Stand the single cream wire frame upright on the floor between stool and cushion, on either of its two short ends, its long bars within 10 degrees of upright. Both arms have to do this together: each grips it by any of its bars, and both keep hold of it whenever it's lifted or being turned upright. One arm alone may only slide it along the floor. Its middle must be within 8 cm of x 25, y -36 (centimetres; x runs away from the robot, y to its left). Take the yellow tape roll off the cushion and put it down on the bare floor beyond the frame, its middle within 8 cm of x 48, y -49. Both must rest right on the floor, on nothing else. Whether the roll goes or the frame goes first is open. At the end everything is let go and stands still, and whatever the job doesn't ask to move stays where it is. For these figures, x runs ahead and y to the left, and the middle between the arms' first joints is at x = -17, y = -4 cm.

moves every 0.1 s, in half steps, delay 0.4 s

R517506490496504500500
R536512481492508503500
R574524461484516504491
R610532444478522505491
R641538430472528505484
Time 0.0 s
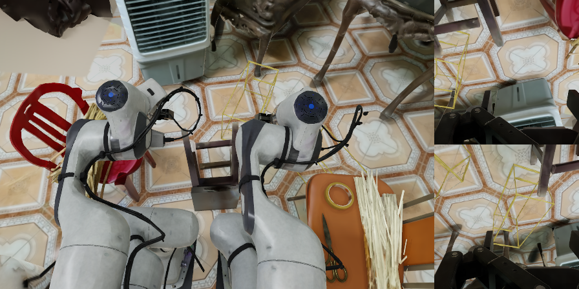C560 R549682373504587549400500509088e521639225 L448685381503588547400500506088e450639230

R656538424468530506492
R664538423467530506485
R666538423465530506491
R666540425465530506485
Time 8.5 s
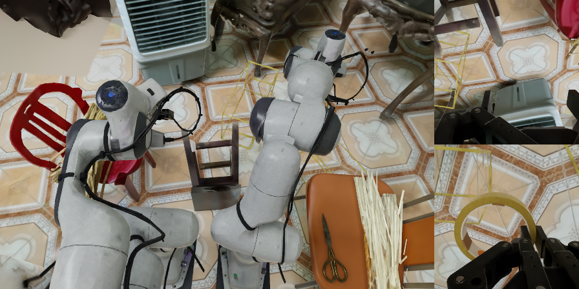C560 R609737444509600502447503585012e548637340 L448685381503588547400500506088e450639230

R483682542505502507490
R483672538505502507490
R482666536507500507490
R480650537507500507490
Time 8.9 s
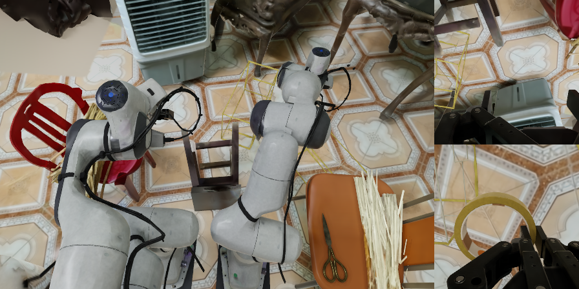C560 R610765452510599501449504586012e551654353 L448685381503588547400500506088e450639230

R480638537507500507490
R480626537507502507490
R483618538507502507490
R482600536507502507490
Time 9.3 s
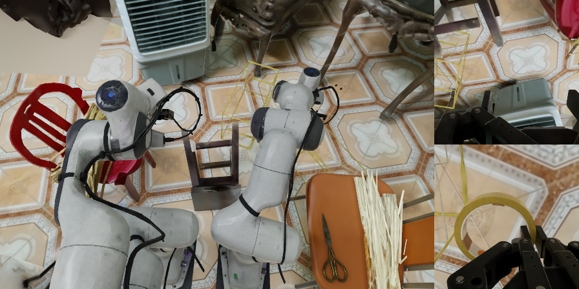C560 R610791452510599501450504586012e554670359 L448685381503588547400500506088e450639230

R482584536507502507490
R482568534507502507490
R480556535507502507490
R480548533507500509490
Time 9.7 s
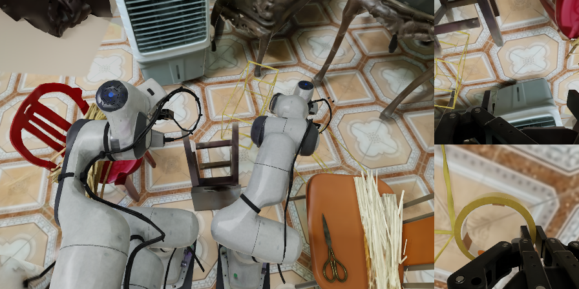C560 R610810452510599501449504586012e556684361 L448685381503588547400500506088e450639230

R478544531505500509490
R477532527505500509490
R477520525505502509490
R475512523503502510490
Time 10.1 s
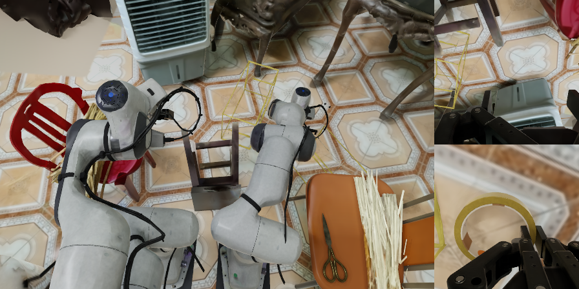C560 R610820453511599501450504586012e557695361 L448685381503588547400500506088e450639230

R472504522503502510490
R472504520503500510490
R472504518501500510490
R475506513501500508490
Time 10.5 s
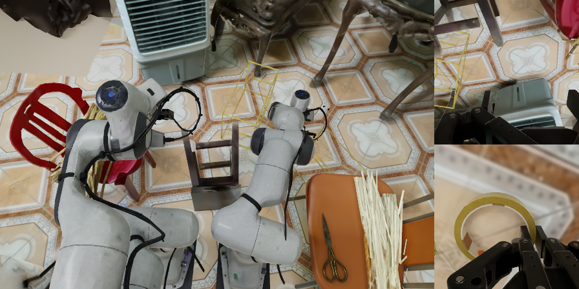C560 R611825454511599502449503586012e557700361 L448685381503588547400500506088e450639230

R485506510
R495504505
hold
hold
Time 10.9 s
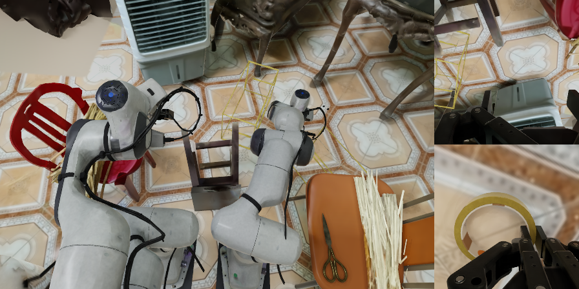C560 R609825456508600503451501587012e557701361 L448685381503588547400500506088e450639230

hold
hold
hold
hold
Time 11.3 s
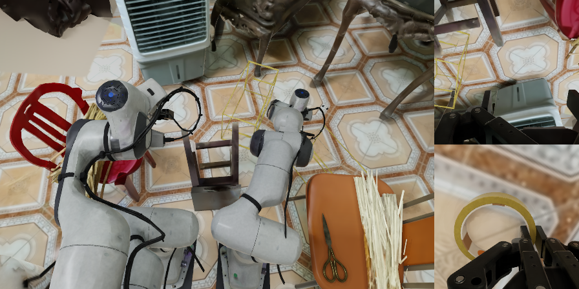C560 R607825457507600504451500587012e557703361 L448685381503588547400500506088e450639230

hold
hold
hold
R500500498500500500520 L521508505500504500500
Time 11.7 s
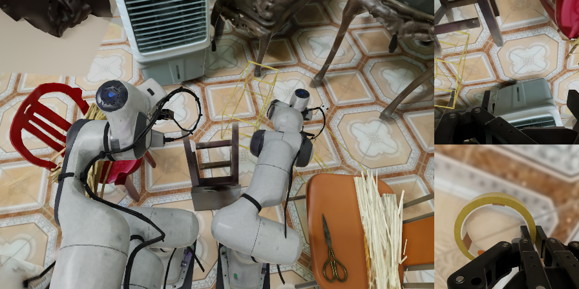C560 R607825457506600504450500587012e557703361 L448685381503588547400500506088e450639230

R500500498500500500520 L539516509498508500500
R500498498500500500524 L566526516498512500500
R500494498500500498515 L587534521498516500500
R498474498500500498506 L616544528498518498500
R498454500 L635552532496520499500
R498410498500500498505 L648558536494522499495
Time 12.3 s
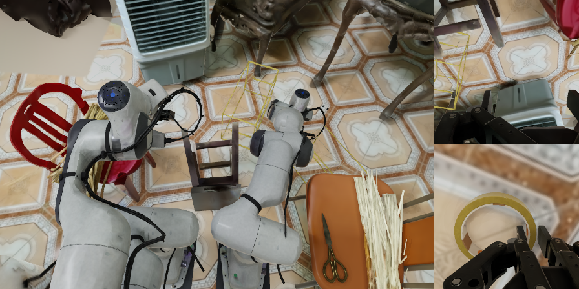C560 R607825457506600504450500587026e557703361 L449686381503588547400500508088e449639231

R498372498 L654560537494524499495
R493330495498500500506 L656562539492524499493
R488302487 L656562539492526499500
R485288478496500500505 L656560541492524499500
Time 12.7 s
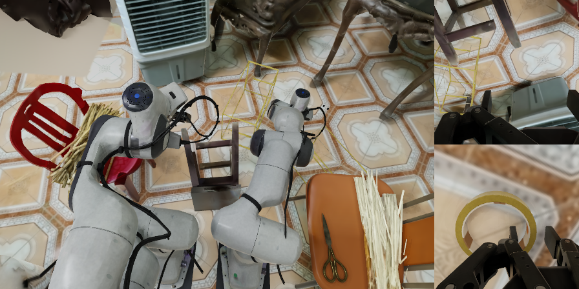C560 R608823457506600504450500587038e557701361 L464692384506589546402498518088e446634236

R484284470 L658556543492524499500
R496294452494490501505 L659556545492524499500
R508304437492482503500 L661556545492524497500
R535340411493466507505 L661558545490524497495
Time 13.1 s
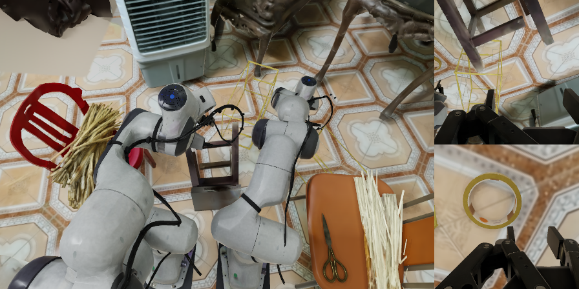C560 R609802461506600506450498587043e557685360 L485701389511590543405497531081e444625249

R557372394495454511500 L661560545490524497495
R572418384498448512500 L663560544490524499493
R572450384498446516500 L663560544492524499500
R565474391498444516500 L663560544492524499500
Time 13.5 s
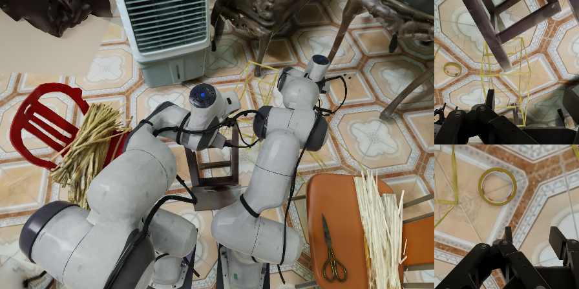C560 R610771458504600506445498583048e555663355 L506710394515591539410496543081e449616267

R560484400500444516500 L661560545492524499500
R559488406500444516500 L659560547494526501500
R559486408500444516500 L657560549496526500500
R561484410500444516505 L657560549496528502495
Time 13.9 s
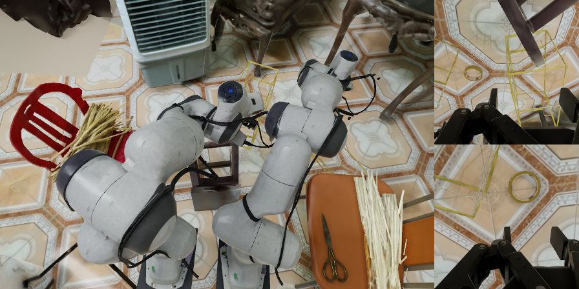C560 R624758442497600504425496566051e561652346 L528719398519592533416498555074e458612288

R566480413500444516505 L657560549496526502495
R570478417500444516507 L657560549496528502493
R577480418500444514500 L657562549496526502500
R583486421500444514500 L655562547495528505500
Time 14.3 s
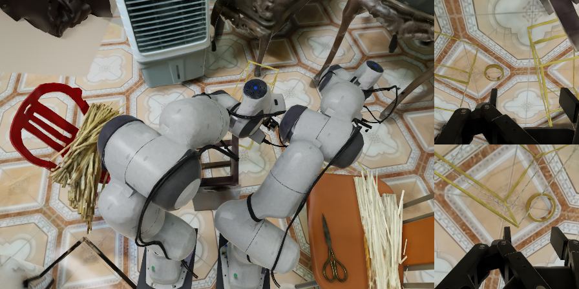C560 R634758428489599501410490543051e569650341 L547727402522593528423500563074e467614304

R589494421498444512500 L655562547495528505500
R595498418497444510500 L655560549497530504500
R599500417497444508500 L655560549497528504500
R599500417495444509500 L647560548497528504494
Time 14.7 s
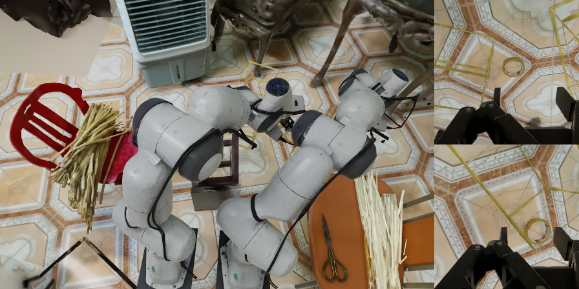C560 R643755413480598497403480515058e576651335 L569736407526594523431501573068e478621321

R597498418495446507500 L641560547499526504494
R584512427495452505500 L616562542499522504494
R573526435497458504500 L595566539500516502500
R546540452496472500500 L566558532500512502500
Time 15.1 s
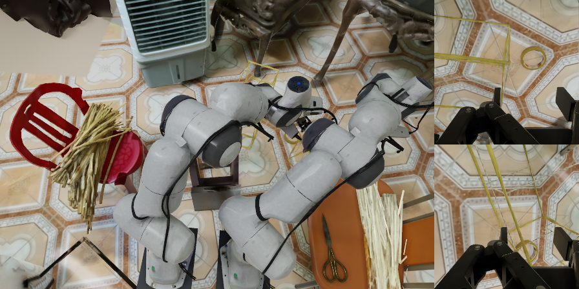C560 R656753397472596491406471482058e585658331 L593746413527595516443503582067e491636336

R528546466494482499500 L546548527502508502500
R516532482493492495500 L527526519502506504500
R513514492493496493500 L516508514502504504500
R516502498495498491500 L509496509502504504500
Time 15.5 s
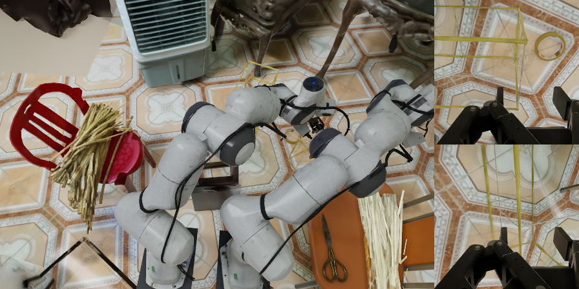C560 R666755385469594484415466459058e591668330 L609755417528595511450504587061e501651343

R518496496495498491500 L505492507504504503500
R518496496495498491500 L503492506504504503500
R518496496495498491500 L502496504502504504500
R514496496495500493500 L502496502
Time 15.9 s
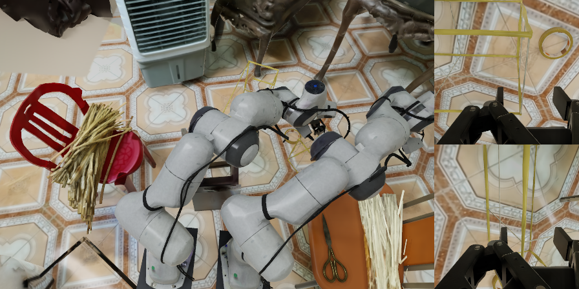C560 R667761383468593483418463456058e593671329 L613761419528595511451505587061e505658346

R508496499
R504496500
L500504502
L498504502
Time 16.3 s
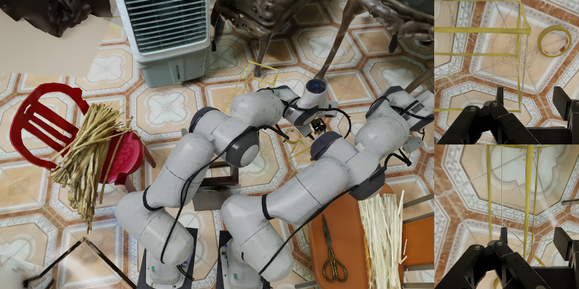C560 R668761382470594481418465454058e593671329 L613760419528595511452504588061e505658346

hold
hold
hold
hold
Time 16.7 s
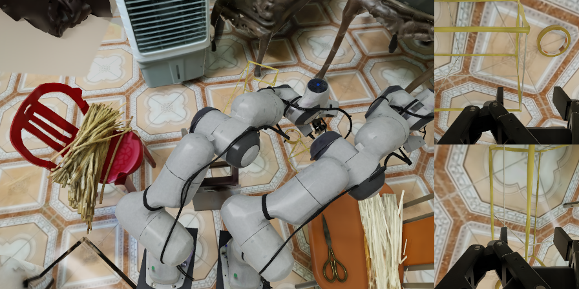C560 R669760382472594480418466455058e593671329 L613760419527596511453503588061e505658346

R496512497 L504512501
R491526493 L506526501
R482548488500498502493 L513548504500498500489
R474568483500498502493 L519566506502498500489
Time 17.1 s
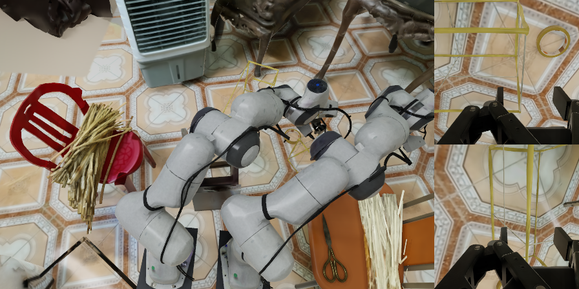C560 R669760382472594480417466456058e593671330 L613760419527596511453503588061e505659346

R469574480500496502485 L523572509502498498481
R467570478500496502491 L526570511502498498491
R469552478500498502487 L524558513502498498487
R473536479500498502494 L522544515502498498495
R480516482500498502495 L518524514503498496495
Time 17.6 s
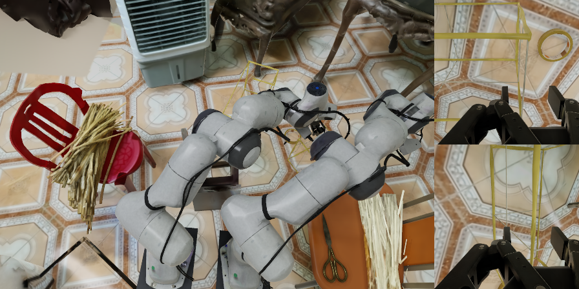C560 R668765382472594481417466456051e593671329 L613765419526596511453503588051e507662346

R486504484 L513508510
R490496487 L509500507
R493496489 L505496505
R493496489 L505496505
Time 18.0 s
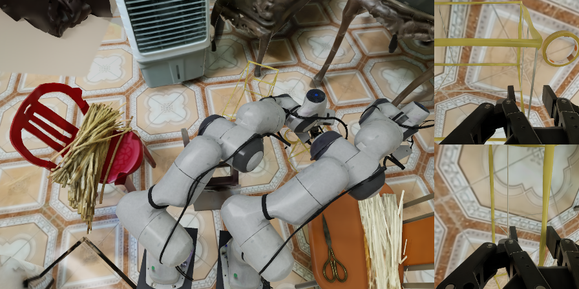C560 R665776381472594480417466455038e592671329 L616776420526596511453503588037e510670347

R491498489 L502496504
R493498489
R495498493
R498498496
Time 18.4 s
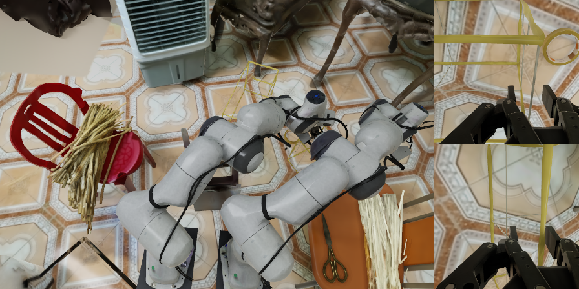C560 R665776380472594480417466455037e592670329 L617777420526596511453503588037e511672348

hold
hold
hold
hold
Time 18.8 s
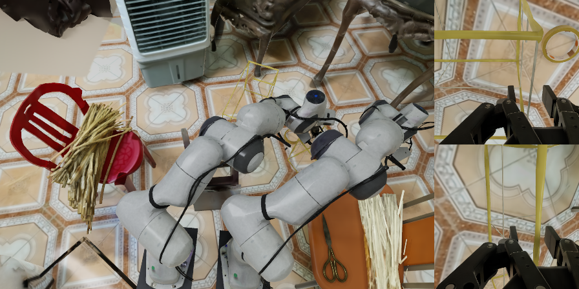C560 R664776379472594480417466456037e592668329 L618776421527595512453502588037e511672348

hold
hold
hold
hold
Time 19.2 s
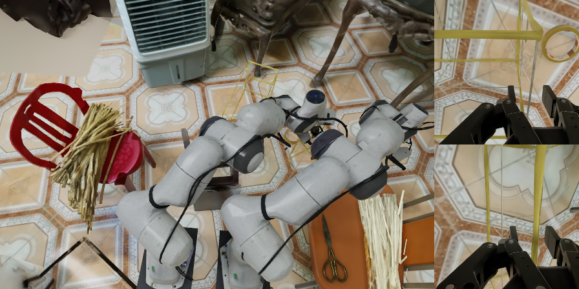C560 R663776379472594480418465455037e592668329 L618776421527595512453502588037e511672348

hold
hold
hold
hold
hold
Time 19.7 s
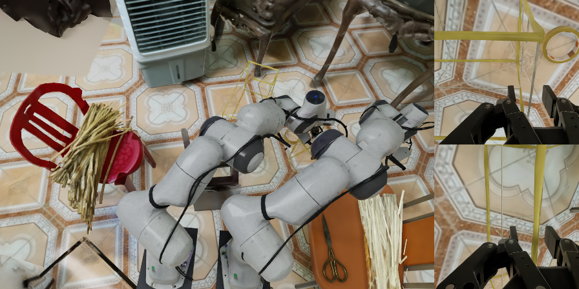C560 R663776379472594480418465455037e592668329 L617777421527595512452503588037e511672348

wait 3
R502502502500500500463 L500498500500500500463
R502502502500500500463 L500498500500500500463
R502502502500500500464 L500498500500500500464
R502502502500500500479 L500498500498500500480
R502500502500500500494 L500498500498500500495
R500500502 L498498500498500500495
R500500502 L498498500498500500495
